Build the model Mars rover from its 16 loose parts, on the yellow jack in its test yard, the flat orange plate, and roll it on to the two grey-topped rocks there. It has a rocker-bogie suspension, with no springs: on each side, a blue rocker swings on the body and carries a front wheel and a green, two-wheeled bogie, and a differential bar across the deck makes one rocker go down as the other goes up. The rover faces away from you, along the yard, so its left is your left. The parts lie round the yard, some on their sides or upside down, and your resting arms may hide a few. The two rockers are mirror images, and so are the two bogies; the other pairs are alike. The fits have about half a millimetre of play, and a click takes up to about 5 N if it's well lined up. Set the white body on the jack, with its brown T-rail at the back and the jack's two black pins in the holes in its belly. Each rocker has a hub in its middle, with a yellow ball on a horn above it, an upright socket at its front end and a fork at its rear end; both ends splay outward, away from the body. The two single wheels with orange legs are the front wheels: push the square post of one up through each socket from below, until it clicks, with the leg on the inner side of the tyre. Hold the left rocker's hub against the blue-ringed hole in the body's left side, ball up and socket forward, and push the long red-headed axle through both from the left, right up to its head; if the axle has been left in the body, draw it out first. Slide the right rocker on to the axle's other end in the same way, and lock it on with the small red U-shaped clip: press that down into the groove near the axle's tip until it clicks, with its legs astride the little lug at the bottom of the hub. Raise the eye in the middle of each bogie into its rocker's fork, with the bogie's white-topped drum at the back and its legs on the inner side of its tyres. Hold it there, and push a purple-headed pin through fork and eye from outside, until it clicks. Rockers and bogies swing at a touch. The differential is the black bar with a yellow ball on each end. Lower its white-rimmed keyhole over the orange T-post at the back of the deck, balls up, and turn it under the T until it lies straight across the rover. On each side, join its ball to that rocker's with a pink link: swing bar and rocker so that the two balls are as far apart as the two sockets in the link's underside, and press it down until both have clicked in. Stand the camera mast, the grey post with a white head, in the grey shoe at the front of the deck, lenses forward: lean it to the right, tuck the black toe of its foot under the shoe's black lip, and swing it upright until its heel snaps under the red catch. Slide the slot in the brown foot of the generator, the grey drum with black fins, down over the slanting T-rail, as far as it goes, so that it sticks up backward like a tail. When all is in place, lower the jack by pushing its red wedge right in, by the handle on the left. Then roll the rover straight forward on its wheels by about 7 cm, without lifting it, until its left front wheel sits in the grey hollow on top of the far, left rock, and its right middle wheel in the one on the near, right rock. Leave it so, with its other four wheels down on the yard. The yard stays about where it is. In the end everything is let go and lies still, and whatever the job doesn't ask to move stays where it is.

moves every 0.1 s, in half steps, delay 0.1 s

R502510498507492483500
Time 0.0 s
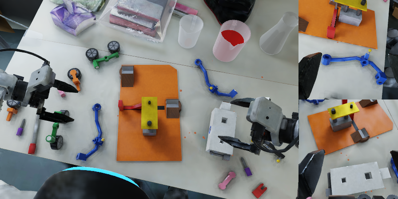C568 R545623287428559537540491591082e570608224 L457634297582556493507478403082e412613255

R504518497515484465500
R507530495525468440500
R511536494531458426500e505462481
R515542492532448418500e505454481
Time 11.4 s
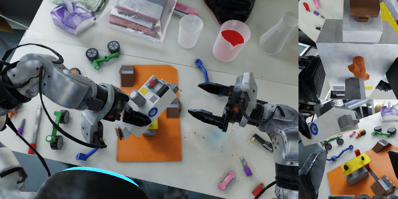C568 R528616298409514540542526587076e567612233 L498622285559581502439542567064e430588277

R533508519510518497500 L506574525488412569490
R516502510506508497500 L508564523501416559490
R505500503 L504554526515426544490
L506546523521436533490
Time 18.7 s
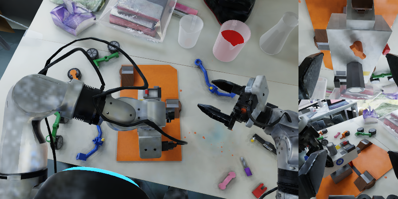C568 R534618302415514550552520583076e567614231 L501641289501596527400501500078e457580282

L473466472504444473500
L463478471493426465461
L457482472484418460461
L450492475465414457474
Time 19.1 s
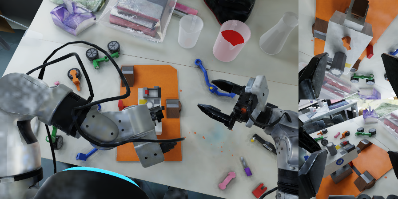C568 R534618302415514550552520583076e567614231 L498635284508596527407517466056e452579281

L446502476453416457493
L440514479441418456500
L440518477435424455500
L432524478441434456500e366574429
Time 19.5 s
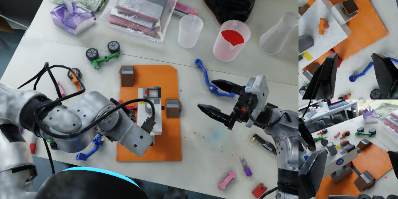C568 R534618302415514550552520583076e567614231 L488637279523597504443517419040e436590279

L428524479451442455500e363550393
L425528475466460465500
L429530474482474472500
L430530478496490484500
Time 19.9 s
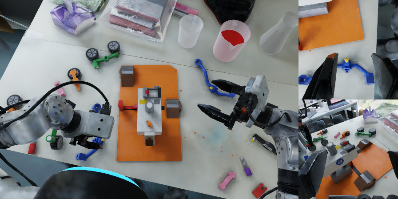C568 R534618302415514550552520583076e567614231 L473644275544589487480496402040e414599262

L426534477501498492500
L435534482506506497500
L437536485506510501500
L454530487506510501500
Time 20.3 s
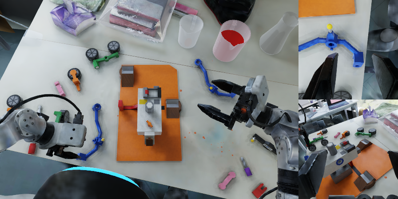C568 R534618302415514550552520583076e567614231 L459651271546588487484494401040e408587247

L455532481501508504500
L473522482
L485514484
L492508487
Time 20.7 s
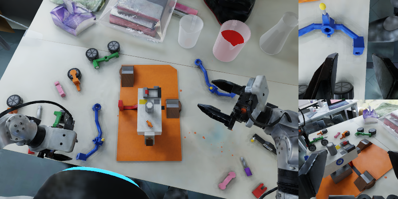C568 R534618302415514550552520583076e567614231 L453654270545589489480498402040e410582246

L494508487494498501500
L494508487494498501500
L496508486494498501500
L497504490
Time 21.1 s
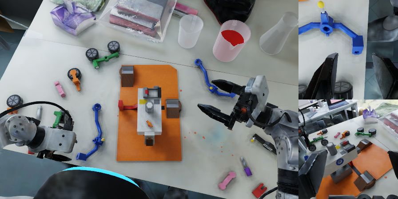C568 R534618302415514550552520583076e567614231 L452655269545589488480497402040e410582246

L497502494
L499502496
hold
hold
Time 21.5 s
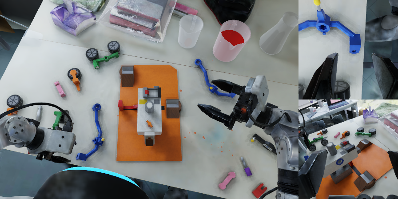C568 R534618302415514550552520583076e567614231 L452655269544589487480496402040e410582246

hold
hold
L509520493
L518540487502498502500
L521550489
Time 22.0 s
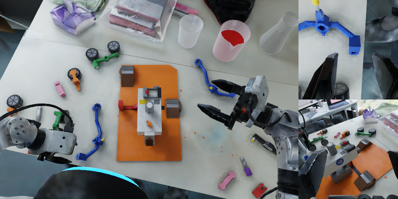C568 R534618302415514550552520583076e567614231 L453657268545588487481495402040e409585246

L517548493
L508530499
L500514498
L496502499501502504466
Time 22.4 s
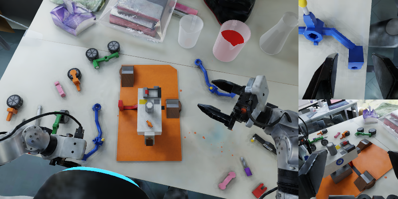C568 R534618302415514550552520583076e567614231 L456664267544589489482496402040e407595246

L500498498500502500466
L500498498500502500479
L502498500500502500490
L502500500500502500490
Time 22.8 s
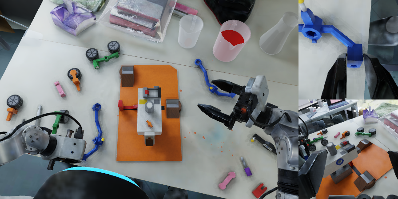C568 R534618302415514550552520583076e567614231 L456664267544589489482496402018e407594246

L500500500500502500490
hold
hold
hold
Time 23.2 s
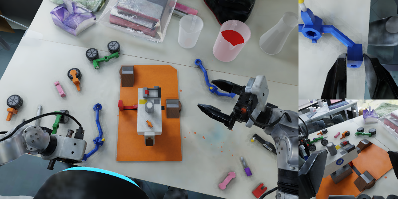C568 R534618302415514550552520583076e567614231 L456664267544589488481496402018e407595246

hold
R477492511504506497460
R455484525505514495460
R423472538511522494464
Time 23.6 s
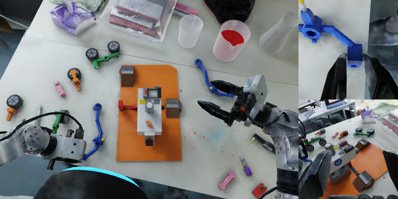C568 R533617303417515553555518581053e567614232 L456664267544589488481496402018e407595246

R406464547513528494483
R398460546517532491493
R397466544515536490500
R401472539512538488500
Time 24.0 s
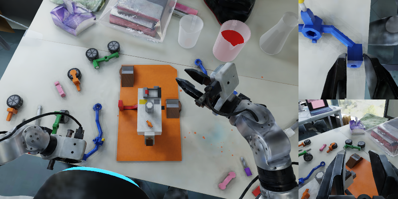C568 R518610312428512569570508571027e564618238 L456664267544589488481496402018e407595246

R404476537512538488500
R410480532510540486500
R414482531510540486500
R425486525506536485500
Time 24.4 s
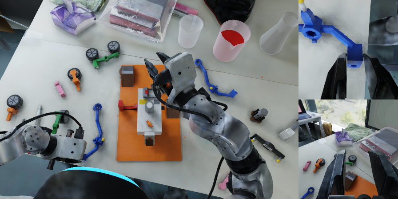C568 R501603319447508585585499553027e554621252 L456664267544589488481496402018e407595246

R435488522504534485500
R452494517502530486500
R463498512502524488500
R481502507501514492500
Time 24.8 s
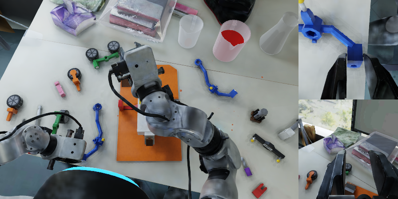C568 R491599322465508593593492536027e540620263 L456664267544589488481496402018e407595246

R488502502501506494500
R496500501
R492498499
R491498497
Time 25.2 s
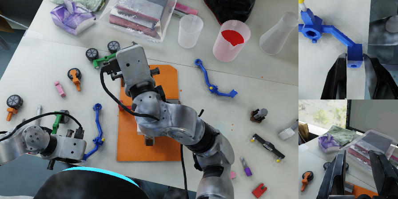C568 R490600323470510595594490531027e537619265 L456664267544589488481496402018e407595246

R491498497
R494496499
R496496501
hold
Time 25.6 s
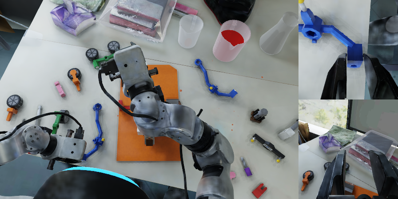C568 R489600322469509595594488532027e537619265 L456664267544589488481496402018e407595246

hold
hold
hold
Le494524485
Le491550469
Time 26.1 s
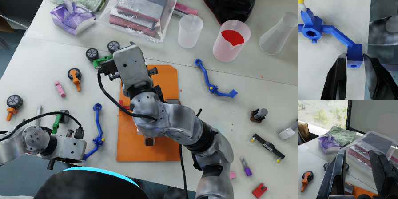C568 R489600322469509595594488532027e537619265 L456664266544589488481496402018e406596246

L501498506e491552469
L499496508
L497498507
L497498505
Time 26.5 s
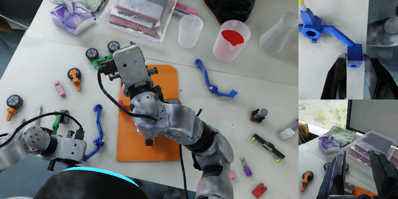C568 R489600323469509595594488532027e537619265 L456665266544589487481496402018e405602242

hold
hold
hold
L500478500
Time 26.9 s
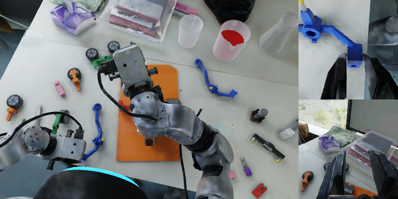C568 R489600323469509595594488532027e537619265 L456664267544589488481496402018e405601242

L498458498
L502430500
L509412507
L512384514505500495490
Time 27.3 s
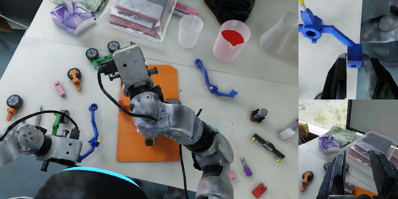C568 R489600323469509595594488532027e537619265 L454658265541590486481493402018e405595241

L510362523510500497490
L515378534523502489490
L523402545534502481490
L546452578557504465490
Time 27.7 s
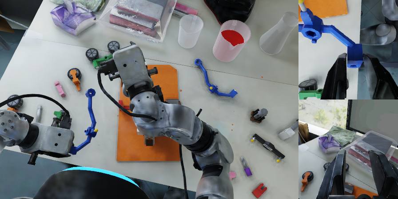C568 R489600323469509595594488532027e537619265 L457638269546589492479502402018e405595238

L564488606574506456490
L575512620582506455490
L579520620579504460490
L581522611574500469490e517528570
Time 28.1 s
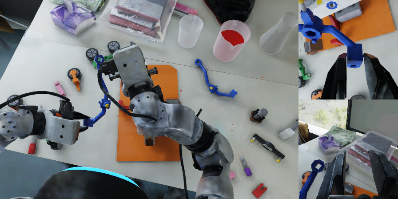C568 R489600323469509595594488532027e537619265 L469633287566570527482550415018e405600240

L580528603569494475490e529584570
L571534584558488483490
L564526577555484492490
L546504562550486498490
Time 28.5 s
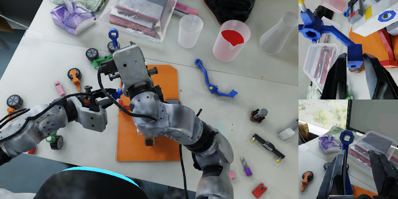C568 R489600323469509595594488532027e537619265 L484635306575540554496583444018e410612252

L537492547544488499490
L518492526527492502490
L508492513514496502490
L499492506506498501490
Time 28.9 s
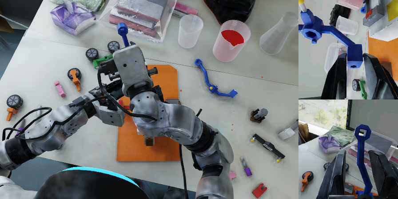C568 R489600323469509595594488532027e537619265 L490635313571527565499593462018e416621256

L503488504
L503488504
L503490504
L502492502
L502494502
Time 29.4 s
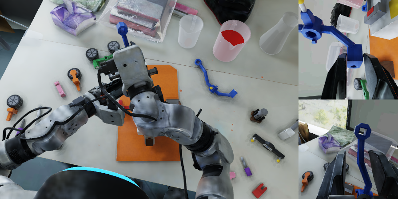C568 R489600323469509595594488532027e537619265 L490635314571526566499593464018e416621257

L502496500
hold
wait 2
R501502518500502502500
R500504538498506502500
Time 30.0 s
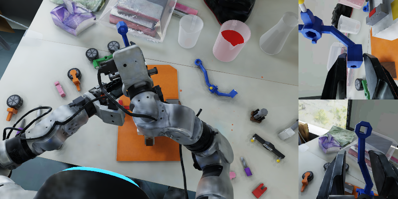C568 R489600323469509595594488532027e536619265 L490634314571526566499593464018e416621257

R499506549500506502500
R495506545
R496504529
R500498514
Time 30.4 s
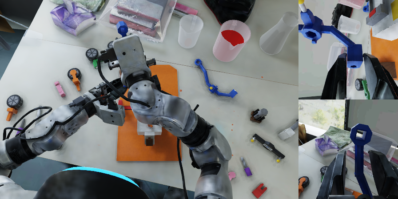C568 R488601330472509595595489529027e535618266 L490634314571526566499593464018e416621257

R498496502500500500473
R500496500500500500473
R500496500500500500486
R500498500500500500490
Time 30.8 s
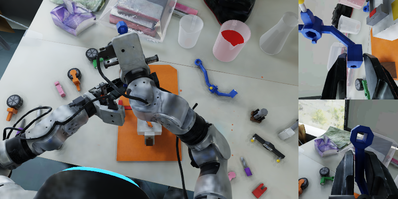C568 R488601331472509595595489529010e535618267 L490634314571525566499593464018e416621257

R500498498500500500490
R500498500500500502490
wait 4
L500500500500500500514
L500500500500500500513
L500500500500500500510
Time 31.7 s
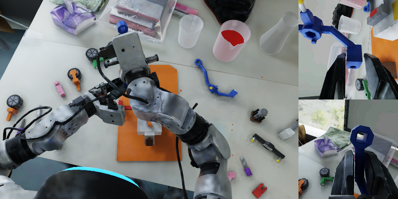C568 R488601331472509596595490529010e535618267 L490634314571525566500594465024e416621257

R500504498
hold
hold
hold
hold
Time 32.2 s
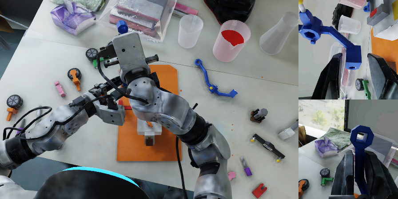C568 R488601331472509596595490529010e535618266 L490634314571525566500594465030e416620256

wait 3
L484496488
L470490476
L444492478486484502518
L429496486474472504518
L397512503455452507511
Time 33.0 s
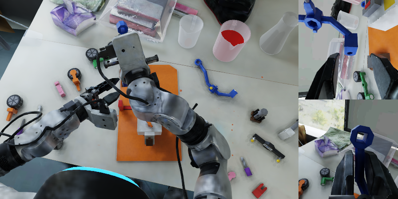C568 R488601331472509596595490529011e535618266 L483634311567529568500592461041e412616252

L376524513441440509500
L362530513432434506500
L357534505430434503500
L352536498431438496500
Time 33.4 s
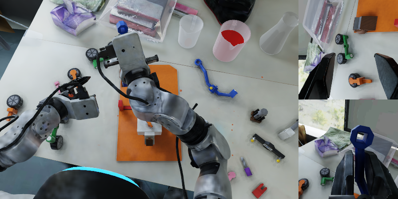C568 R488601331472509596595490529011e535618266 L463638313541557572513574434047e408609249

L352532496434438492500
L353526492439440485500
L355522490443440482500
L354524484448440479500
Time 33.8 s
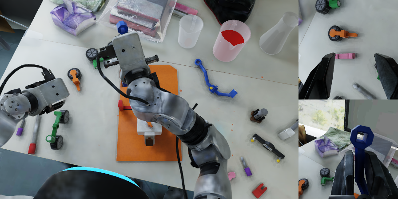C568 R488601331472509596595490529011e535618266 L438644311521581555542543420047e407604246

L354524482453440481500
L357528479459438480500
L361532475463438481500
L376542472469440484500
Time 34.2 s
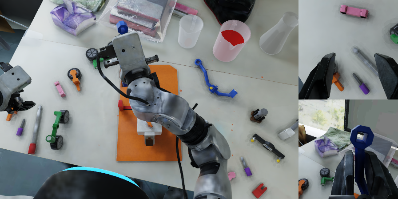C568 R488601331472509596595490529011e535618266 L415649309517591537572515432047e407601247

L387546473472444490500
L417544476479456493500
L432538478481466497500
L457524480488482502500
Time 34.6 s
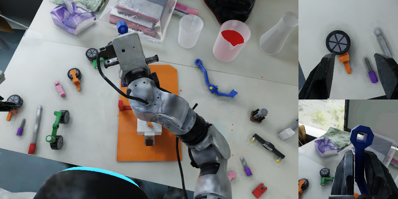C568 R488601331472509596595490529011e535618266 L399655308515594530589501455047e408603252

L474512486492490503500
L484504488497496505500
L487500492
L489498494
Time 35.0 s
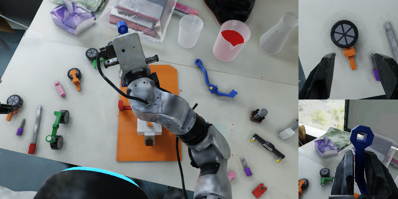C568 R488601331472509596595490529011e535618266 L396658307513595528591499459047e409605253

L491496497
L493498497
L495498497
L497500496
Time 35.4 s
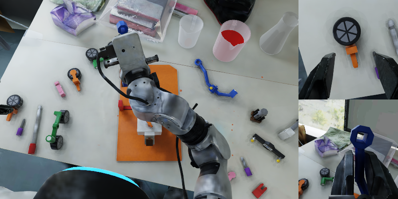C568 R488601331472509596595490529011e535618266 L395657306512595528592500460047e409604253

L500500498
hold
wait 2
R518516513506500499490
R537534529514500500490
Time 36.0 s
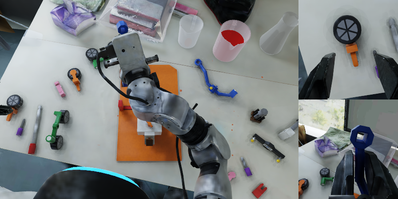C568 R488601331471509595595490530011e535618266 L395657306512595527592500460047e409604253

R561548539520500499490
R565550539520496497490
R571552528513490492490
R573552517504486489490
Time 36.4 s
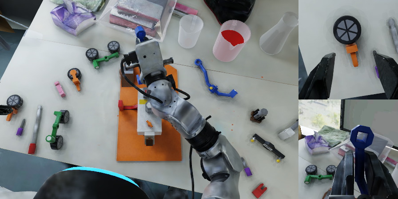C568 R499612337471504596595487530011e543623260 L395657306512595527592500460047e409604253

R579550500489482492490
R577546486477480493490
R580542470460480502490
R579544458448480506490
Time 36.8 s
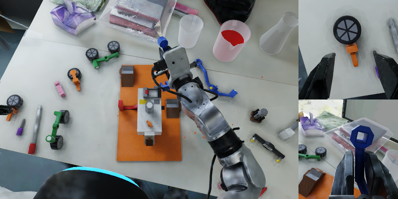C568 R513623336462515591590483540011e553621253 L395657306512595527592500460047e409604253

R580550443437484514490
R581554435432488518490
R588562424427496523490
R593568417423500526490
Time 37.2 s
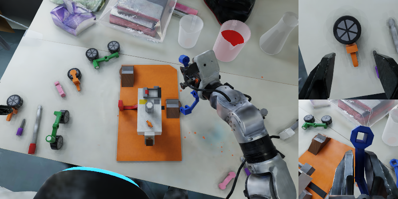C568 R528634327453545576586505550011e562614247 L395657306512595527592500460047e409604253

R592568411425508527490
R591570409425516527490
R589572404427522525490
R589572404429528523490
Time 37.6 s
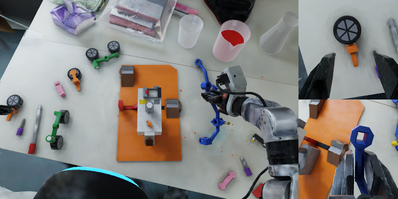C568 R544648311448567553585538536011e565608243 L395657306512595527592500460047e409604253

R582566413440528515490
R575562422447530510490
R555552447466522505490
R536546470480514501490
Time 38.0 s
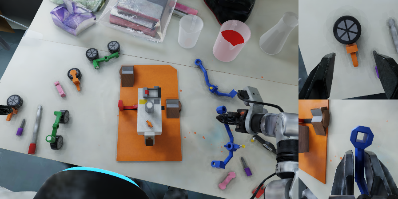C568 R556659297447577535584554508011e566607244 L395657306512595527592500460047e409604253

R514530488492506501490
R511516492
R510504497
R508502497
